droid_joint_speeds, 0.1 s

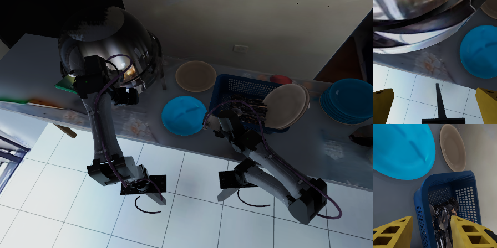R joints 34 42 32 -31 19 -46, 236 -135 171, 78 13 -62, 62 -38 69, 40. L joints 12 78 98 -84 7 11, 277 270 310, 45 -3 -89, -1 -100 2, 93. Camera -186 26 934, 47 -1 -88, -5 -100 -2

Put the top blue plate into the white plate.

[0.61, 0.14, -0.24, 0.26, 0.38, -0.04, 0.57, 0.00, 0.00, 0.00, 0.00, 0.00, 0.00, 0.00]
